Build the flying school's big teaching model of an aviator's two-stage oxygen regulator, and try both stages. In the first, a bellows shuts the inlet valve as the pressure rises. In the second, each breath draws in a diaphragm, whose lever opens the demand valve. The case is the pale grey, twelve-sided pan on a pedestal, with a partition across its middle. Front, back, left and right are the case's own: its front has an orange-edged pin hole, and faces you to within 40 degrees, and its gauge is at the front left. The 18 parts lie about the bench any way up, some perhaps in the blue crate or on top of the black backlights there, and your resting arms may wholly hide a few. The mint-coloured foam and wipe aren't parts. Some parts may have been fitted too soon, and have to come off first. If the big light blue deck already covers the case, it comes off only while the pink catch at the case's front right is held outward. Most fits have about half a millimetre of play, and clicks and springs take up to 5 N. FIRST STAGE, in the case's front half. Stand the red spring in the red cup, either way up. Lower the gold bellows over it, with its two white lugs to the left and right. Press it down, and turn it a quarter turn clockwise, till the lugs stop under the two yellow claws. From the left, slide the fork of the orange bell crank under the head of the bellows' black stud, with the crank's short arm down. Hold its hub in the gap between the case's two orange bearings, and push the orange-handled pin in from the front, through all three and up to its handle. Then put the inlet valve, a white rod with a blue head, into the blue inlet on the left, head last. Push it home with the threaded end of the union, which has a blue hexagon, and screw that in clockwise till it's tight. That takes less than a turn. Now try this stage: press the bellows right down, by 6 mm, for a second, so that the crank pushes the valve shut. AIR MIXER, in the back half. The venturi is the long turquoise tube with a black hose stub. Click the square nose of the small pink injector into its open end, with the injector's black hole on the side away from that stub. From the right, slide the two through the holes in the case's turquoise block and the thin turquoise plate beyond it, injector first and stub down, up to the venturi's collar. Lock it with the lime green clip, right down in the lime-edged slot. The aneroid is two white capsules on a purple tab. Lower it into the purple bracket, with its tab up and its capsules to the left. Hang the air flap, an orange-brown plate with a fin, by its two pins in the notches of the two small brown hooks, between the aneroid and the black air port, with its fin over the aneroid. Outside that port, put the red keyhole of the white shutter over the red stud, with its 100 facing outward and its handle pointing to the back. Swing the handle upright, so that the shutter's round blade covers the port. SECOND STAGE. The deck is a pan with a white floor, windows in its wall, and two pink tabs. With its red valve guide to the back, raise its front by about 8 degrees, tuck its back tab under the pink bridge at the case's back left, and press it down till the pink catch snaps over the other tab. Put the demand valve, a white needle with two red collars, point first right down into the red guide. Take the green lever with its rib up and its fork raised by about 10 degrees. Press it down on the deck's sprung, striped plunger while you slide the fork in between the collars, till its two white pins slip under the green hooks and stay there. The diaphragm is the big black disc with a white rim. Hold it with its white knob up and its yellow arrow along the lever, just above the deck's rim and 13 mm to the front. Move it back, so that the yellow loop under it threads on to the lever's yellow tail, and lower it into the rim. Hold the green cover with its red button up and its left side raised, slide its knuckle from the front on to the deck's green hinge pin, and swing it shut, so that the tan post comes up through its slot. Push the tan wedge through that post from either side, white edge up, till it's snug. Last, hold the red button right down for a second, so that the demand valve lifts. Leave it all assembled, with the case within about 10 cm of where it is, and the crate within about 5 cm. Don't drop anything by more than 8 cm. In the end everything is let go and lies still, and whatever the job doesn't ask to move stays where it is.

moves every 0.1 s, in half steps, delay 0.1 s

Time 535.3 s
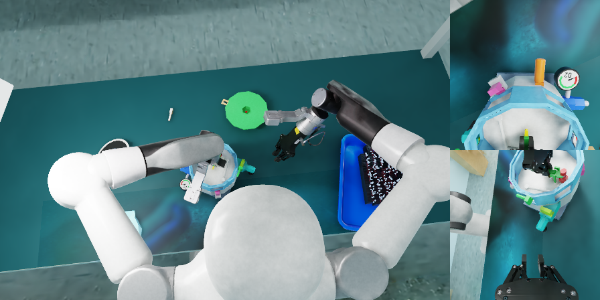C569 R537771346448577464485534593020e611690308 L485784346504599513407499537007e417688306

L502496504
L500498504
L500498504
L500498504
L500498504
L500498504
L500498504
L500496502498500500494
L500494502494500502494
